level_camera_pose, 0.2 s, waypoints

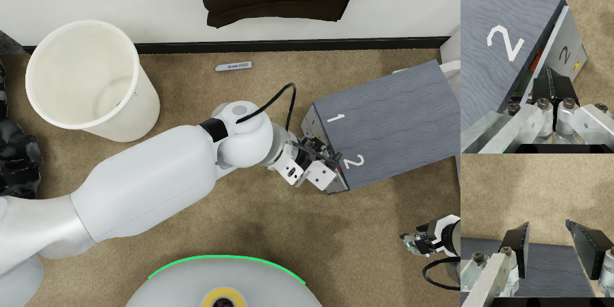R 328 671 -44, 0 100 -1, -92 0 -39, 40. L 173 681 97, 64 77 -6, -57 42 -71, 0. Camera 860, -7 98 19, 100 7 0
R582668239500600499408500461040 L543670274564577494443542429000

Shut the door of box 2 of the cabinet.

R582668239500600499408500461039 L545670275564576494443542429000
